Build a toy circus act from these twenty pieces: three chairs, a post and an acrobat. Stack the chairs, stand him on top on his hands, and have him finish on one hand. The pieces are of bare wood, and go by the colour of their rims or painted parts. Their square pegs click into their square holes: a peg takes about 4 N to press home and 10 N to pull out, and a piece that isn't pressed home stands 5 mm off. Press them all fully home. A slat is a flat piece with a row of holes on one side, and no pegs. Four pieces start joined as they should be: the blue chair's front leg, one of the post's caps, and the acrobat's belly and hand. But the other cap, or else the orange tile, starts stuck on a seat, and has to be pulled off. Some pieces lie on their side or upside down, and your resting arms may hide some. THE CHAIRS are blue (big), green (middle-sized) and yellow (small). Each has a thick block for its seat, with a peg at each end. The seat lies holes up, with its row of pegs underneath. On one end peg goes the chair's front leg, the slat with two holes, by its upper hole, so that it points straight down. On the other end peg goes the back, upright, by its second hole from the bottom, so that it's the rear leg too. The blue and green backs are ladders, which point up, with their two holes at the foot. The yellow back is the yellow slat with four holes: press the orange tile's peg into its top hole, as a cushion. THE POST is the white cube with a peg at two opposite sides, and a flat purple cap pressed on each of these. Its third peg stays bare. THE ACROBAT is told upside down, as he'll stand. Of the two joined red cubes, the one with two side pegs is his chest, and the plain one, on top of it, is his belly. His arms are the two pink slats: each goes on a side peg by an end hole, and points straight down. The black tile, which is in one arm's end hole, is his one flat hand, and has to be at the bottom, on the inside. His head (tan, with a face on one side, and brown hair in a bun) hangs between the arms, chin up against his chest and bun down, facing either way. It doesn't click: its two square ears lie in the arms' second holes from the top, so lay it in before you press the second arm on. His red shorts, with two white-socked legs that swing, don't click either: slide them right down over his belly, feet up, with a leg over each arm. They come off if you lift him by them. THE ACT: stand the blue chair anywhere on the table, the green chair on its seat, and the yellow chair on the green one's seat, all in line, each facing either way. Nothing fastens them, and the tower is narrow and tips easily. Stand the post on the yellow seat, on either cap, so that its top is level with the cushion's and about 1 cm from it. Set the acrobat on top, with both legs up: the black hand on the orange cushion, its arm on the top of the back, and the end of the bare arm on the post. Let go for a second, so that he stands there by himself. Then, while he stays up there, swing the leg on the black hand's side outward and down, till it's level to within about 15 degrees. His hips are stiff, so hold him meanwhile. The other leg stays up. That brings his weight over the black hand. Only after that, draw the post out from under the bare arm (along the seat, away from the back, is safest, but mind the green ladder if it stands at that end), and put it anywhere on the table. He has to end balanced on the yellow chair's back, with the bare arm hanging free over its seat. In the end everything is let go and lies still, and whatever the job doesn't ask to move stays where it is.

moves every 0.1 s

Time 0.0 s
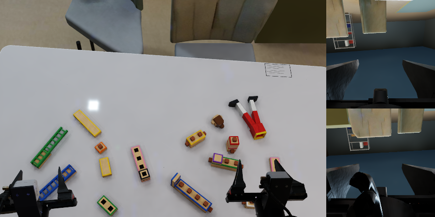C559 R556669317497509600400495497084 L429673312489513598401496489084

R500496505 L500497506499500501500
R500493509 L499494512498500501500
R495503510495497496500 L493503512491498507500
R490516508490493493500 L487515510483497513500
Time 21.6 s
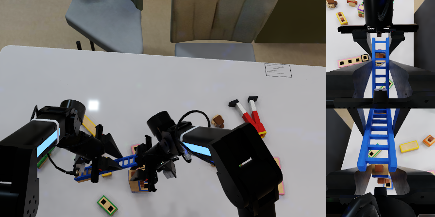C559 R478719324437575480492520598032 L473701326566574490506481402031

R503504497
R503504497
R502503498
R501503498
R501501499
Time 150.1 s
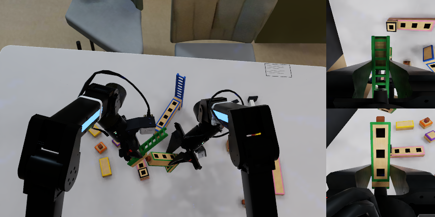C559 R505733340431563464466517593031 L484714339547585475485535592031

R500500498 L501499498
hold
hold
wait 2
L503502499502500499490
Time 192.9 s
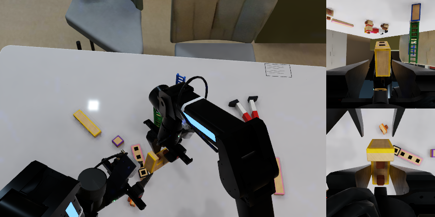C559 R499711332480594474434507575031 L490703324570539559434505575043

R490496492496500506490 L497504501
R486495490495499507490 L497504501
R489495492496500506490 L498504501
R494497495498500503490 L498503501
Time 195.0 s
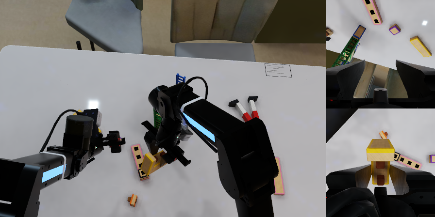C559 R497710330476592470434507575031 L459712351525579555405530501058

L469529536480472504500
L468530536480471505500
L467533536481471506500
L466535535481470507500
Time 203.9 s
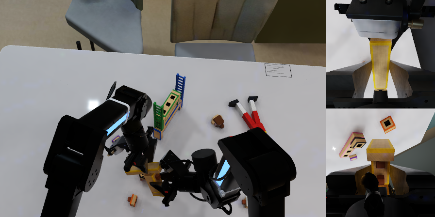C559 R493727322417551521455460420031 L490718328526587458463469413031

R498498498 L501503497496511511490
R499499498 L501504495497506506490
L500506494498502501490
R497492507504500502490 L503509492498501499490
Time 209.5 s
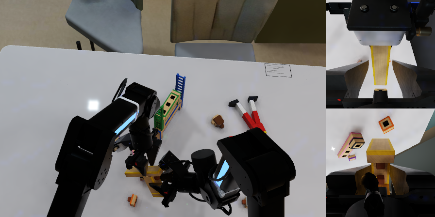C559 R493727322416551520456460420031 L490718327514586452458461418045

hold
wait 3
L489508503500500499500
L481515504499500498500
L479515505
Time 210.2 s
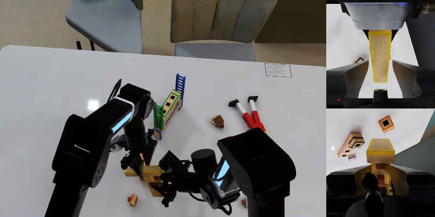C559 R493726322416551520456460419031 L486721327515586452458461418045

L483515504
L487513502499501498500
L489512502
L490510502
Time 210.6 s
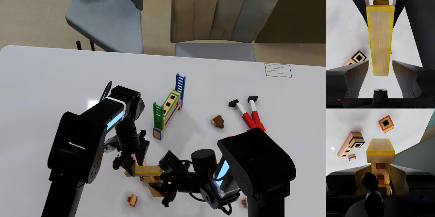C559 R493726322416551520456460419031 L481725328516586451457462418045

L493508500
L494507500
L493507500499500499500
L492507500
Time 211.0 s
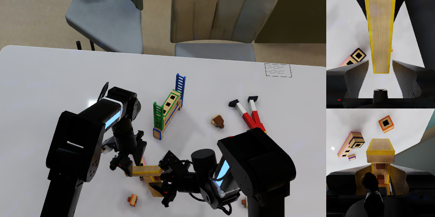C559 R493726322416551520456460420031 L479727329517586451456462418045

L492508500
L495507500
L497505499499500500460
L498503499499500500460
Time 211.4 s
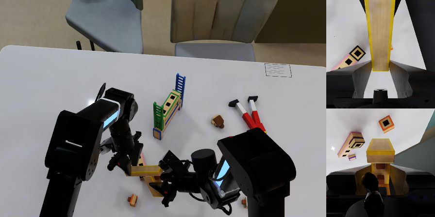C559 R493726322416551520456460420031 L478728329518585451456462418031

L498502499499500500469
L498502499499500499469
L498502499499500500469
L498502500
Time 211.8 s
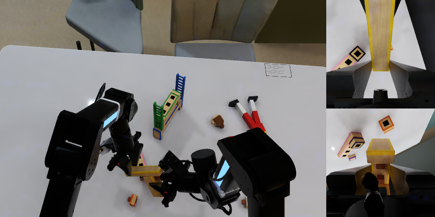C559 R493726322416551520456460420031 L478728329518585450456462418031

L498501500
hold
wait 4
R500500500500500500516
R500500500500500500516
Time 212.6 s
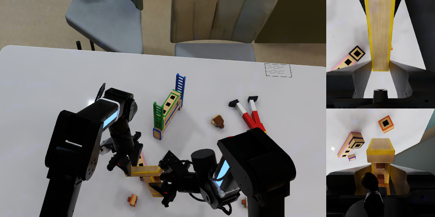C559 R493726322416550520457460419038 L476729329517585450456461419031

R500500500500500500513
R502503499 L506498499
R502503499 L507498499
R501503500 L506498499
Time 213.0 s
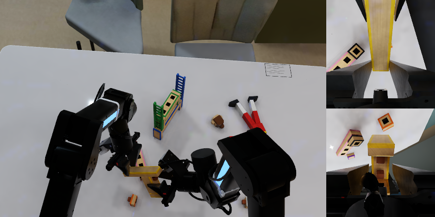C559 R492726322415550520457460419045 L476729329516585450456461419031

R501503500 L503498499
R501502500
hold
hold
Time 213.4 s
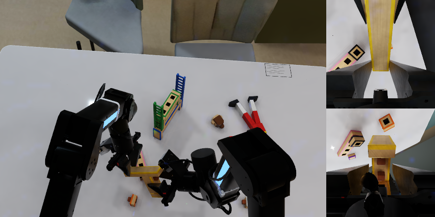C559 R493726322416550520457460419045 L477729329517585450456461419031

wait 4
L494503502
L487507504
L465508506
L447509505501501501490
L435507504
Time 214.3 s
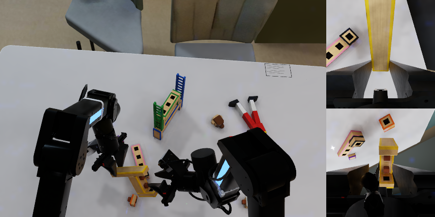C559 R493726322416550520456460419045 L463731329519585450458461418031

L434503505502502501490
L436500504502503500490
L435500503502503501490
R507496498 L435500502500503501490
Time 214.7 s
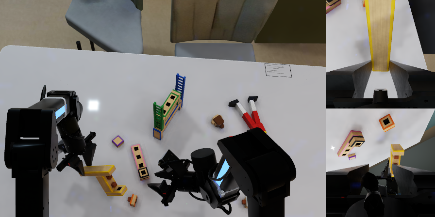C559 R493726322416550520456460419045 L442732330519586452458463417031

R513492496 L435500502
R507498491502495491500 L444501499498503500490
R498505486503491483500 L453501496497503500490
R484516484505487476514 L470501497497503500490
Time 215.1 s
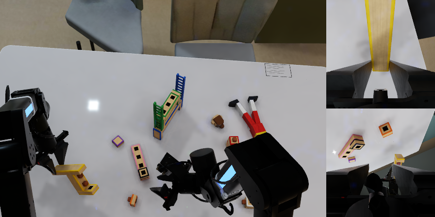C559 R494726319423561516457468416048 L419731331519586452458463417031

R478524486506487473514 L481501497498503500490
R475527487508486473507 L491502496498502500490
R477528488509486474500 L495502496
R482529492508488479500 L497502497
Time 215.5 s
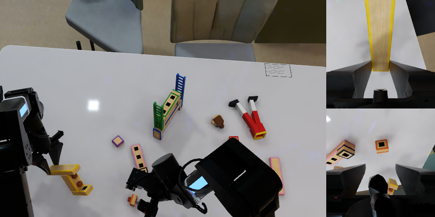C559 R483735313443581512467492406058 L416731331518586452457463418031

R485530495507490483500 L497502497
R493524499504495490500 L497502497
R497517500501498496500 L497502497
R499508502 L498501498
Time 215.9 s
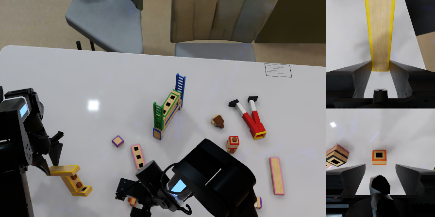C559 R480743312452587512473499404058 L416731330518585451457462418031

R499503503
R499500502
hold
hold
R498507502
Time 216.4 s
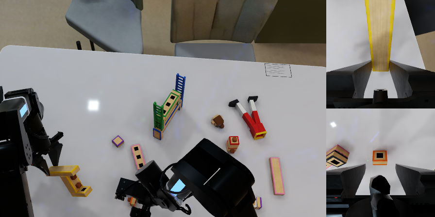C559 R480744312452587513473499404058 L415731330518585450456462419031

R497512502
R498513501
R498510502
R498506502
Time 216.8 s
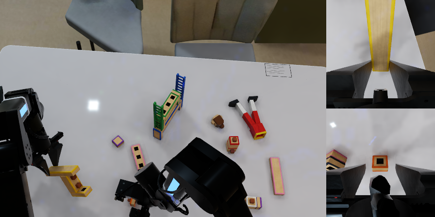C559 R479748312453587512473499404058 L415731330518585450456462419031

R498506501501501500500
R498507501
R498508501
R498507501
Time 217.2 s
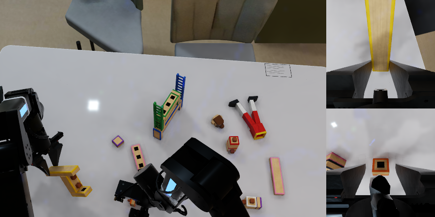C559 R478751313453587514473500404058 L415731330518585450456462419031

R499504500500501501460
R499501500499501501460
R499500500499501500460
R500500499499500500470
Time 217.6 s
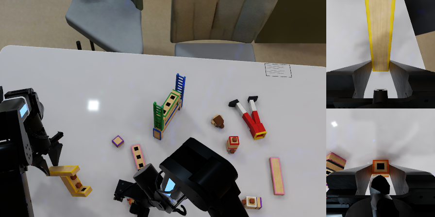C559 R478752314452587514473500404031 L415731330518585450456462419031

R501501498499500500470
R501501498499500500470
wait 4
R500495500 L504498499500496500490
R500490500 L508496499500493500490
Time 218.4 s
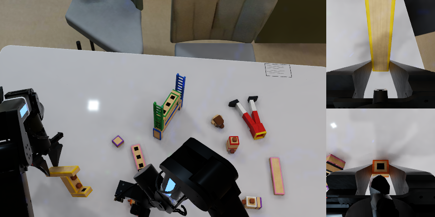C559 R478751313453587513473499404031 L416731329518584450458460418031

R500477502501501504490 L521491498500483501490
R500467504501502507490 L531484500501474502490
R500466508502503513490 L538482501500469502490
R501469509502504517490 L539482501499467502490
